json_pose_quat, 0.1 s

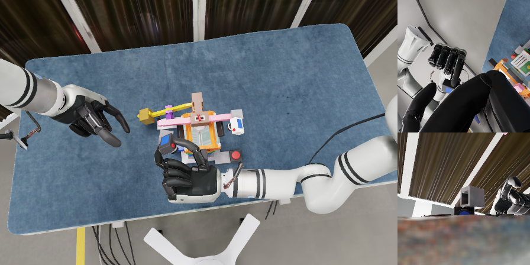R 311 47 289, 88 29 37, -11 89 -44, 25, tips -17 97 108, -35 119 134, -30 86 77, -42 86 60, -61 81 54. L 344 140 279, -51 -77 -39, 64 -4 -77, 73, tips 15 81 127, 33 142 144, 31 83 84, 45 84 67, 61 81 58. Camera 147 10 760, 35 -5 -93, -14 -99 0
{"right": {"position": [0.311, 0.047, 0.289], "rotation": [0.824, -0.222, 0.516, -0.074], "gripper": 0.025, "thumb": [-0.017, 0.097, 0.108], "index": [-0.035, 0.119, 0.134], "middle": [-0.030, 0.086, 0.077], "ring": [-0.042, 0.086, 0.060], "little": [-0.061, 0.081, 0.054]}, "left": {"position": [0.344, 0.140, 0.279], "rotation": [0.000, 0.464, 0.692, -0.553], "gripper": 0.073, "thumb": [0.015, 0.081, 0.127], "index": [0.033, 0.142, 0.144], "middle": [0.031, 0.083, 0.084], "ring": [0.045, 0.084, 0.067], "little": [0.061, 0.081, 0.058]}}

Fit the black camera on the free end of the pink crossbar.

{"right": {"position": [0.306, 0.069, 0.279], "rotation": [0.809, -0.155, 0.564, -0.054], "gripper": 0.000}, "left": {"gripper": 0.081, "thumb": [0.015, 0.082, 0.127], "index": [0.033, 0.141, 0.144]}}
